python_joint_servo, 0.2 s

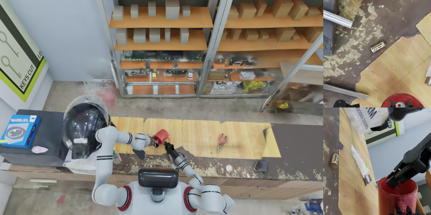R joints -3 109 -133 -81 -167 22 115, 393 -39 83, 79 61 -10, 28 -20 94, 10. L joints 80 73 1 95 101 31 -55, 397 27 89, 35 -25 -90, 70 71 7, 20. Camera -138 -9 1342, 55 0 -83, 2 -100 1
right.servo_j([-0.058, 1.899, -2.325, -1.418, -2.908, 0.386, 2.001])
right.gripper.move(0.010)
left.servo_j([1.399, 1.274, 0.025, 1.665, 1.767, 0.543, -0.957])
left.gripper.move(0.020)

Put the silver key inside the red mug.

right.gripper.move(0.000)
left.servo_j([1.397, 1.285, 0.023, 1.645, 1.749, 0.543, -0.943])
left.gripper.move(0.014)
